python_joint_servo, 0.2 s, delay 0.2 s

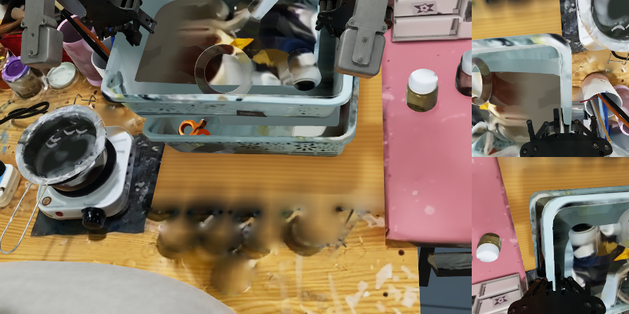R joints 98 37 -102 -72 -4 -53 60, 512 -125 146, 7 27 -96, -4 96 27, 4. L joints -108 29 115 -68 -1 -57 -60, 515 177 164, 7 -15 -99, 1 99 -15, 4. Camera 8 -195 688, 49 28 -82, 17 -96 -23
right.servo_j([1.704, 0.641, -1.782, -1.265, -0.078, -0.930, 1.053])
right.gripper.move(0.004)
left.servo_j([-1.891, 0.514, 2.006, -1.193, -0.017, -0.996, -1.053])
left.gripper.move(0.004)

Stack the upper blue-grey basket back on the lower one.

right.servo_j([1.649, 0.621, -1.772, -1.229, -0.159, -0.925, 0.992])
right.gripper.move(0.000)
left.servo_j([-1.830, 0.501, 1.990, -1.168, 0.072, -0.977, -0.998])
left.gripper.move(0.000)
